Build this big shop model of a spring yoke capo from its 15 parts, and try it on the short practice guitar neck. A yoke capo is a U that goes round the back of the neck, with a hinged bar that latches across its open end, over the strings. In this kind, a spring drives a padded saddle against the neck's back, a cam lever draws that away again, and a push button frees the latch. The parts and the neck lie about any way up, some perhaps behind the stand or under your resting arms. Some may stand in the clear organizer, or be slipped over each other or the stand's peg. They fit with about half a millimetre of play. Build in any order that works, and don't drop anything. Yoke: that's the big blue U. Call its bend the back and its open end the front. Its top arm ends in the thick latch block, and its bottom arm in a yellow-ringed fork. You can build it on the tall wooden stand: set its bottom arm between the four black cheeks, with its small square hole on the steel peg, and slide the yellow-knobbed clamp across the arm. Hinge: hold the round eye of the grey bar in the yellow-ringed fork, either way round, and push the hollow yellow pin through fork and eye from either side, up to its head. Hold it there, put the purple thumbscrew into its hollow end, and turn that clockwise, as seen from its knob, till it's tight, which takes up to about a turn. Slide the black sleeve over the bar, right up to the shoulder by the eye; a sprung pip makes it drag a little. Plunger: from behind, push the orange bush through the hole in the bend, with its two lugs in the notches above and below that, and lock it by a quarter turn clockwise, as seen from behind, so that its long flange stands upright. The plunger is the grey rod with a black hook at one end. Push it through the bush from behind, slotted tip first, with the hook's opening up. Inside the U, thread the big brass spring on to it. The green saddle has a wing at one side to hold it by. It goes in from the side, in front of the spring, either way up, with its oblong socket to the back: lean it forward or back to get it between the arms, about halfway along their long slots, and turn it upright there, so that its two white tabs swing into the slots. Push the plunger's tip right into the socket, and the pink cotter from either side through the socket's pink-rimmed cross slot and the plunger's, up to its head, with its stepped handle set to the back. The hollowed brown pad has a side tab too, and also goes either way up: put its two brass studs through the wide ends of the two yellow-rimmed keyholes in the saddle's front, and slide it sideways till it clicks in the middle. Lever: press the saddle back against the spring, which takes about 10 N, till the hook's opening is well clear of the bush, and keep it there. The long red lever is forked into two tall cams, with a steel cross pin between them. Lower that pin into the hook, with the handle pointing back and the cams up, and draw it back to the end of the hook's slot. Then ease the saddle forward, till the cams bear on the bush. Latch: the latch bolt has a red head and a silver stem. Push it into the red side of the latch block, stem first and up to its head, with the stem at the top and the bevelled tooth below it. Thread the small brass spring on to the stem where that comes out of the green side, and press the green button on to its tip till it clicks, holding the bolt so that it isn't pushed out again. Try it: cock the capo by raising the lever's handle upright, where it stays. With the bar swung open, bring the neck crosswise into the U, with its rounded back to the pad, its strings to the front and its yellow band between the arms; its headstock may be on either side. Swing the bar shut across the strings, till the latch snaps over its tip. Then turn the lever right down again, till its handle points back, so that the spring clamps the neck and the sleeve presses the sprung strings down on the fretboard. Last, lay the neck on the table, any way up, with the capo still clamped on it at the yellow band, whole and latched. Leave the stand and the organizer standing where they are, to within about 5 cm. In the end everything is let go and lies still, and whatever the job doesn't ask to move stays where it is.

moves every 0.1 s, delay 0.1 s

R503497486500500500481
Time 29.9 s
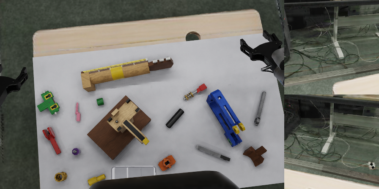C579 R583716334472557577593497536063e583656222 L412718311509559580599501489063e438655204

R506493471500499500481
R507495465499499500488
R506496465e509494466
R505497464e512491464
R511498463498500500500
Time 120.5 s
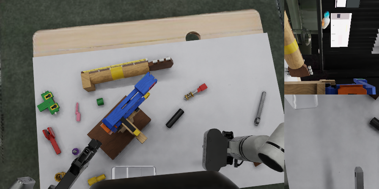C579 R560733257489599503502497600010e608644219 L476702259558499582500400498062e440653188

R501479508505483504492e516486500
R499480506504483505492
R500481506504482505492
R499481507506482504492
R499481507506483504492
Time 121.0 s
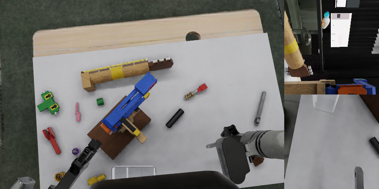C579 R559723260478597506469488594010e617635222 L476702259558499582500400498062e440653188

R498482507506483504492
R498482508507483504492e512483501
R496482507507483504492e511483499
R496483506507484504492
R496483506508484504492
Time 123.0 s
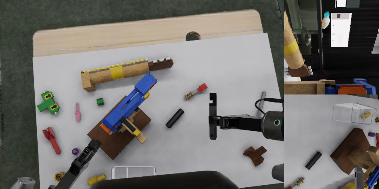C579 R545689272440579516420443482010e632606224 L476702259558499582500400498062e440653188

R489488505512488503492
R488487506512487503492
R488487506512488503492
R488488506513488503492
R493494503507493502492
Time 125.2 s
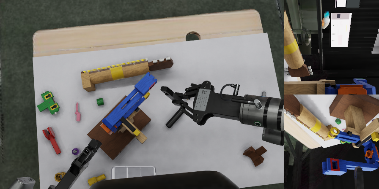C579 R520670281417551522473499404010e626623223 L476702259558499582500400498062e440653188

R482492505516492502492
R482492504517492502492
R481492504517493502492
R480493504517493502492
R480493505517493502492
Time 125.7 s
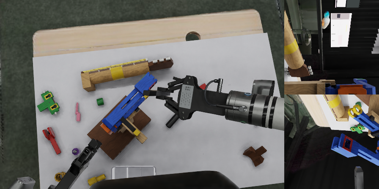C579 R511666283412541524488530405010e621631225 L476702259558499582500400498062e440653188

R480493505517494502492
R480492504517494502492
R479493504517494502492
R478494505517495502492e480519500
R478494504517495502492e479519500
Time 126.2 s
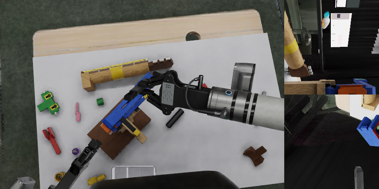C579 R501662286408531525498559420010e613639226 L476702259558499582500400498062e440653188

R478493503518495502492
R477494504518496502492
R476495504517496502492
R476495504517497502492
R475494503518497502492
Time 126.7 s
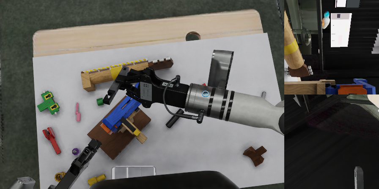C579 R489660288405520526503583445010e603647227 L476702259558499582500400498062e440653188

R474496503518497502492
R473497503517498502492
R472498502515498502492
R475499501513499502492
R480499501510499502492
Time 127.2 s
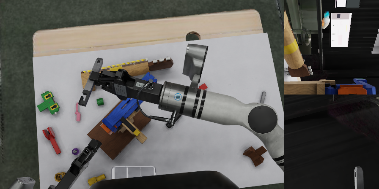C579 R476659289404510526503597476010e591653228 L476702259558499582500400498062e440653188

R489499501505500501492e498500507
R491498501504500501492e502498509
R491501502506500500492
R491501501505500500492
R492499499504499501492
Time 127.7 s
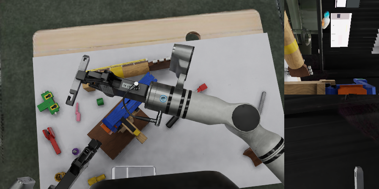C579 R470659290404505526502599488010e587654230 L476702259558499582500400498062e440653188

R493500500504499501492
R493499501503500501492e501498509
R493499500503500500492e504497510
R495501501503500500492
R497501502
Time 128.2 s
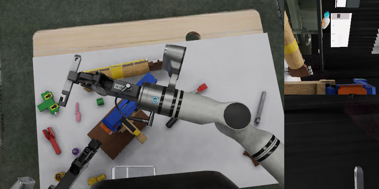C579 R466659290403503526502600495010e585654232 L476702259558499582500400498062e440653188

Re502499504
Re504498505
hold
hold
hold
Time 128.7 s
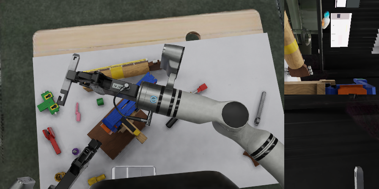C579 R466659290403502526501600496010e585654233 L476702259558499582500400498062e441652186

hold
L495478502499498500463
L490456503498497500463
L485447499497496501476e509463436
L484449498497496501494
L486452500497496501500
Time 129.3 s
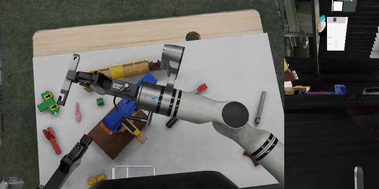C579 R466659290403502526501600496010e585654233 L472684261555499583499400500026e443642167

L486452501497496501500
L487452501498497501500
L486451502498497501500
L491473501498498500500
L497495499
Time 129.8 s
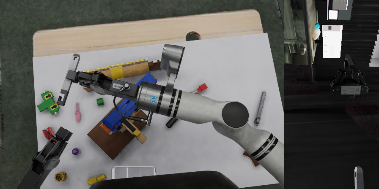C579 R466659290403502526501600496010e585654233 L466658263551502586499400503026e443626153

L499502499
hold
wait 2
L495501514
L491501526
L492500525502500501500
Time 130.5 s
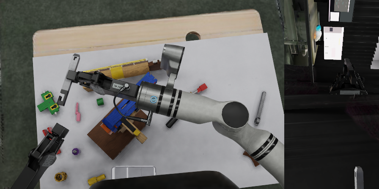C579 R466659290403502526501600496010e585654233 L464658266550503586498400505026e442626154

L496500521
L497500520
L498499517
L502499513
L504499511
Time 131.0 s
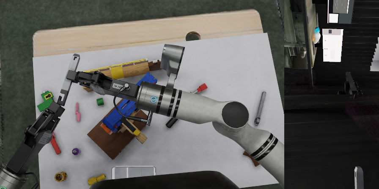C579 R466659290403502526501600496010e585654233 L462659276550503586499400503026e436632159

L505499509
L503499505
L503499504
L503500506
L504499507
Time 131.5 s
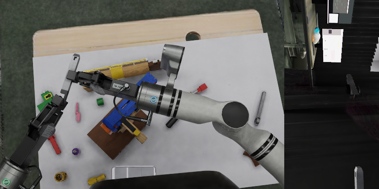C579 R466659290403502526501600496010e585654233 L463659279550503586499400503026e435634161

L504499506
L504499505
L502499503
L501499502
hold
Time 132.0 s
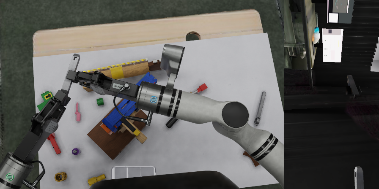C579 R466659290403502526501600496010e585654233 L465659281551502586499400503026e435635162

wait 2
L501499501500499500474
L501500500500500500474
L500500500500500500487
L500500500500500500492
L500500500500500500492
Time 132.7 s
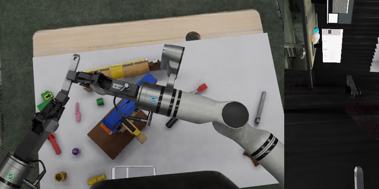C579 R466659290403502526501600496009e585654233 L465658281550502586499400503010e435635162

L500500500500500500492
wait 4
R500500500501500500514
R500500500501500500514
R500500500500500500511
hold
hold
hold
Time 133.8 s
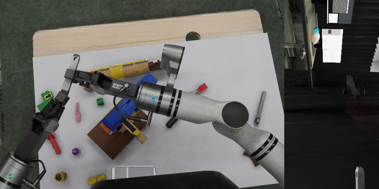C579 R466659290403502526501600497022e586654232 L465658281550502586499400503010e435635162

hold
R511501496
R522500493
R528507489501499498500
R529512486503498496500
R527518483505497494500
R524522482506497493500
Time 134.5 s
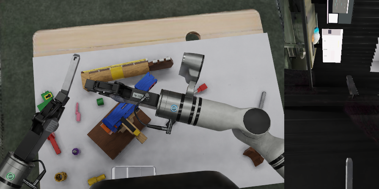C579 R477662285403505524505600501022e593653226 L465658281550502586499400503010e435635162

R521522481505497492500
R520522480506497492500
R521523479507496492500
R521524479506496492500
R513514487503498496500
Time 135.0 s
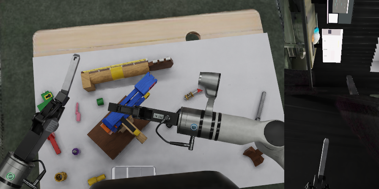C579 R488674275403516519518597513022e601649218 L465658281550502586499400503010e435635162

R513514487503498496500
R517519483505496493500
R521524479506496492500
R513514486504498495500
R513515486503498495500
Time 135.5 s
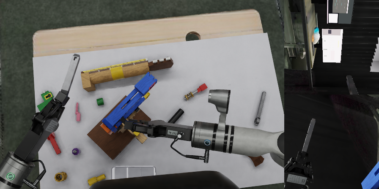C579 R496682267404524516527593523022e605646212 L465658281550502586499400503010e435635162

R517519483506497494500
R521524479505496492500
R513515487502498495500
R513514487504498496500e499497487
R517519482506496494500e499495483
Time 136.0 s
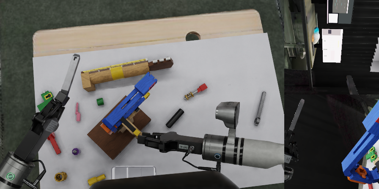C579 R504691260406532514535588532022e607643207 L465658281550502586499400503010e435635162

R519522481505497493500
R513514488503498495500
R511512489502498496500
R510511489503498496500
R510511489502499496500
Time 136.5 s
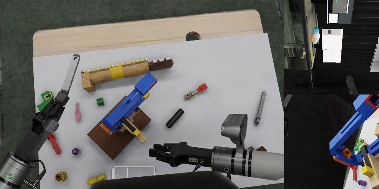C579 R511699253409540512541581541022e608641201 L465658281550502586499400503010e435635162

R508509491502499497500
R506507494502499498500
R505506495502499498500
R505505495
R504505495501499499500
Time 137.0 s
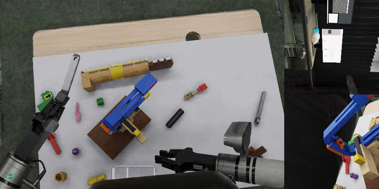C579 R514703250411544512544578545022e608639198 L465658281550502586499400503010e435635162

R504504495
R504504496501499499500
R504504497
R502502498
hold
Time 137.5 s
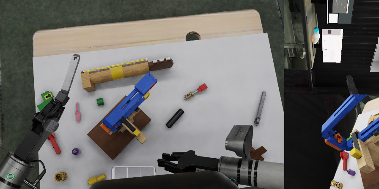C579 R516705248411545512545576547022e608638197 L465658281550502586499400503010e436635162

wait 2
L497507490504502507492
L494513481507504513492
L492517479508504514492
L494516480508504515492
L496516482508504515492
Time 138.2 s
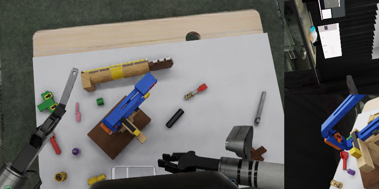C579 R516705248411545512545576547022e608638197 L463664274554503584518402492010e436635162

L496516482508505515492
L497516483508505514492
L497516484508505514492
L498517485508504514492
L498516485509504515492
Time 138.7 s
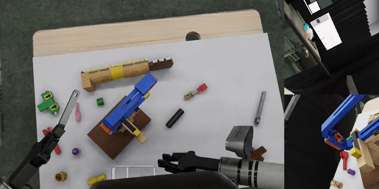C579 R516705248411545512545576547022e608638197 L461673265560506580543413474010e436637164

L499516485508505515492
L498517486508505514492
L499517486508505514492
L499517487508504514492
L500517488508504515492
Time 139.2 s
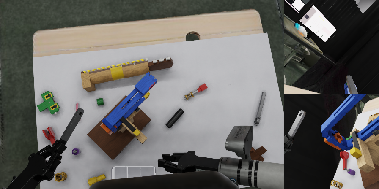C579 R516705248411545512545576547022e608638197 L460681257564511576562434457010e435638166

L500518489508505515492
L500517489508505514492
L501517489508504514492
L502518490508504515492
L502518490508505515492
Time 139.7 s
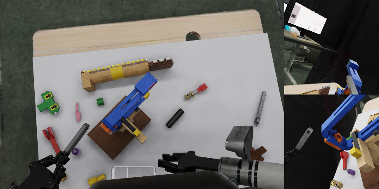C579 R516705248411545512545576547022e608638197 L460691251566517573573462443010e435640168

L502518491508505514492
L502517492508504513492
L502510496504502508492
L502509498503502507492
L502511498505502509492
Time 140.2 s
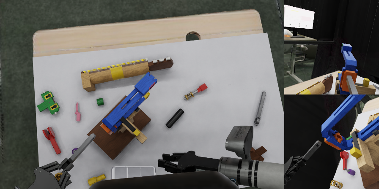C579 R516705248411545512545576547022e608638197 L461698247567523571574486434010e435641169

L503511498504502508492
L502507499502501504492
L502504501501500502492
L503503503
L504502504501501502492
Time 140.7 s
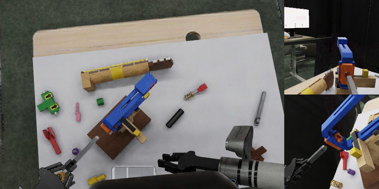C579 R516705248411545512545576547022e608638197 L463702247566525571574497432010e437642169

L505503504
L505503504501501502492
L504502503
L502501501
hold
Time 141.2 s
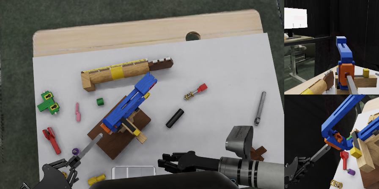C579 R516705248411545512545576547022e608638197 L464703248566525570573500431010e438643170

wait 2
L502501502
L503500504
L503499504499499500492
L503500503
L503500502
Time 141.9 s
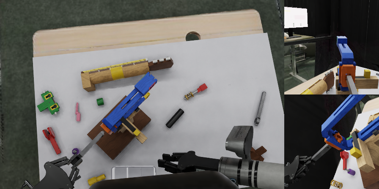C579 R516705248411545512545576547022e608638197 L466703250566526571573500432010e439643169

L502500502
L501500502
L501500502
L502500502
L502500502
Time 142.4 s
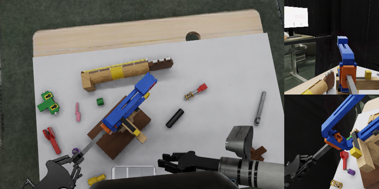C579 R516705248411545512545576547022e608638197 L467703251566526571573499432010e439643169

L502500502e495498499
Le494497499
hold
hold
hold
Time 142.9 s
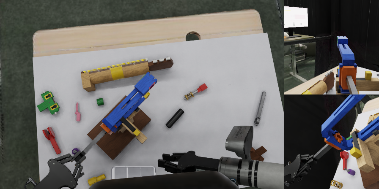C579 R516705248411545512545576547022e608638197 L467703252566526571573499432010e439642169

hold
L502500502
L505500505
L507500507
L507500507
L507500507
L507500507
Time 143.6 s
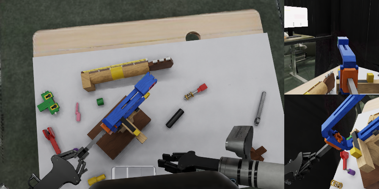C579 R516705248411545512545576547022e608638197 L470703254566527571573500432010e440643169

L507500507
L507500507
L507500507e497500501
L507500507e496499501
L506500507
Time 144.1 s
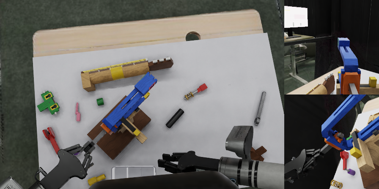C579 R516705248411545512545576547022e608638197 L473703258566526571574499432010e440643169

L507500507
L507500508
L507499508
L505499505
L504500504
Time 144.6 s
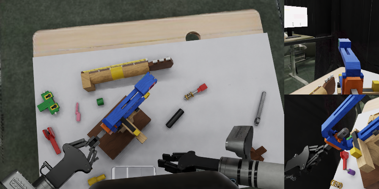C579 R516705248411545512545576547022e608638197 L476702261566527571573499432010e441644170

L504500504e494499501
L505499505e493499501
L504500505
L504500505
L504500504
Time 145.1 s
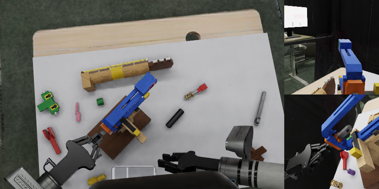C579 R516705248411545512545576547022e608638197 L478703263565527571573499432010e440644170

L503500503
L502499502
hold
hold
hold
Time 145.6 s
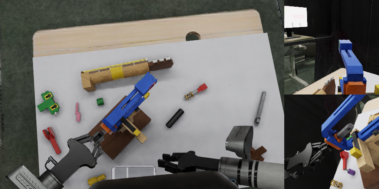C579 R516705248411545512545576547022e608638197 L479702264566526571573499432010e440644171

hold
L501500500500500499514
L501500500500500499514
L500500500500500500511
hold
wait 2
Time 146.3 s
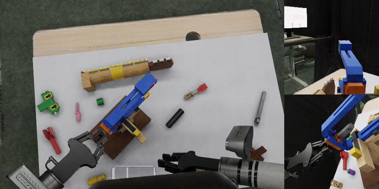C579 R516705248411545512545576547022e608638197 L479702264566526571573499432022e439644170

hold
L492498492
L485495484
L478500480498501502500
L476506479497502504500
L475514481495503507500
L476519482493504509500
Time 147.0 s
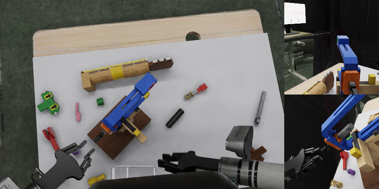C579 R516705248411545512545576547022e608638197 L470703256566531568572500430022e435640168

L478519485494504509500
L478520486494505509500
L477523485493505509500
L476522485493504509500
L476521485493504510500
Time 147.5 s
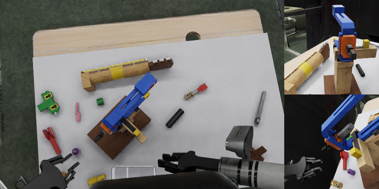C579 R516705248411545512545576547022e608638197 L459714247565549558566502425022e427637168

L476522484493505510500
L478521485494505509500
L477522485494505509500
L476523484493505510500
L477522485493504509500
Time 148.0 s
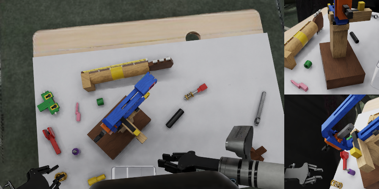C579 R516705248411545512545576547022e608638197 L447726239559566546559503420022e421634171

L477521485493504509500
L477521484493505509500
L478519486494505509500
L486512492496503506500
L489510494497502504500
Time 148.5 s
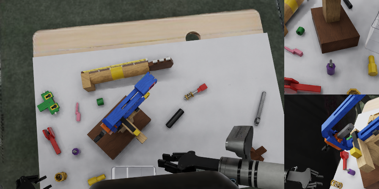C579 R516705248411545512545576547022e608638197 L436736231551579533553502415022e416633174

L489511493497502504500
L488510493497502505500
L491507495498502504500
L493506496498502503500
L494505497
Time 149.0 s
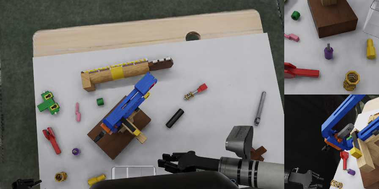C579 R516705248411545512545576547022e608638197 L432741228546584528550501414022e415633175

L494504497499501502500
L495504498
L495504498499501502500
L496503498498501502500
L497502499
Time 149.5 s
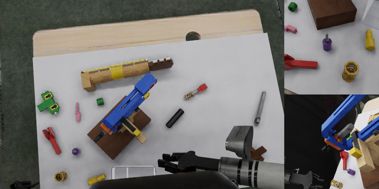C579 R516705248411545512545576547022e608638197 L429743226544586525549500413022e414633176

L497501500e502503501
hold
hold
hold
hold
